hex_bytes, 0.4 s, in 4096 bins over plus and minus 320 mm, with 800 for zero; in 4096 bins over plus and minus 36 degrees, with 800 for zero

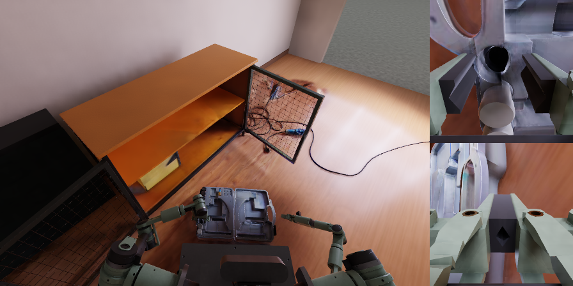R 460 1362 545, -64 61 47, 67 74 -4, 0. L -109 1355 513, 0 100 0, 100 0 -7, 42. Camera 1455, -1 74 67, 100 1 0

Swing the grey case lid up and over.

80280586D8027F7809FFF8008017FD7F68037FB72B
